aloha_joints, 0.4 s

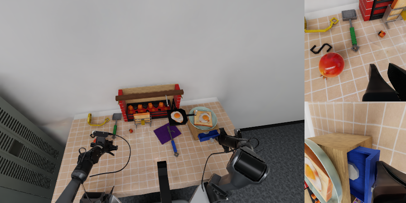R joints -45 83 -28 63 35 -14, 259 -406 78, 59 8 -81, -80 -12 -59, 0. L joints -5 60 -30 -15 22 19, 273 249 155, 66 -16 -74, -24 -97 -1, 23. Camera -121 14 939, 65 -4 -76, -10 -99 -3
[-0.093, 1.054, -0.515, -0.260, 0.381, 0.329, 0.24, -0.794, 1.449, -0.495, 1.103, 0.602, -0.248, 0.00]

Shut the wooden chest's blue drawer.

[-0.093, 1.054, -0.515, -0.260, 0.381, 0.329, 0.25, -0.670, 1.526, -0.570, 1.146, 0.519, -0.164, 0.00]
